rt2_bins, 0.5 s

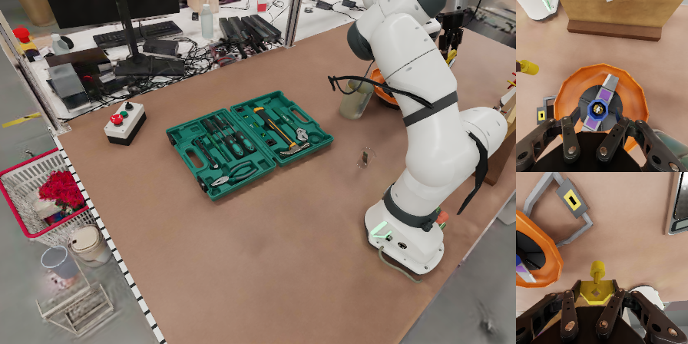R 321 -307 167, -46 4 -89, -9 -100 0, 66. L 359 -62 154, -28 -14 -95, -30 95 -5, 76. Camera -51 1145 757, 46 -46 -76, -63 -77 8

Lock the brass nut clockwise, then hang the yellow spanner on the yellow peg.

0 138 168 149 127 126 130 179 119 128 125 134 96 115 52
